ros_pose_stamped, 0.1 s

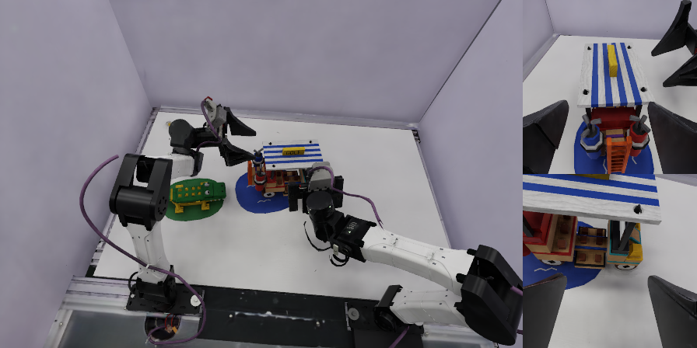R 299 -81 181, 94 12 -31, 16 -98 11, 87. L 401 100 247, 9 -99 8, -100 -9 0, 89. Camera -135 50 882, 56 2 -83, 7 -100 3
right_pose: {position: {x: 0.2994, y: -0.0806, z: 0.1810}, orientation: {x: -0.803, y: -0.097, z: -0.588, w: 0.005}}
right_gripper: {position: 0.0874}
left_pose: {position: {x: 0.4014, y: 0.1002, z: 0.2472}, orientation: {x: 0.500, y: -0.457, z: 0.545, w: 0.495}}
left_gripper: {position: 0.0895}

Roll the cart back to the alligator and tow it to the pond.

right_pose: {position: {x: 0.3119, y: -0.0864, z: 0.1770}, orientation: {x: -0.785, y: -0.064, z: -0.613, w: 0.057}}
right_gripper: {position: 0.0872}
left_pose: {position: {x: 0.4011, y: 0.1002, z: 0.2469}, orientation: {x: 0.499, y: -0.458, z: 0.544, w: 0.495}}
left_gripper: {position: 0.0900}
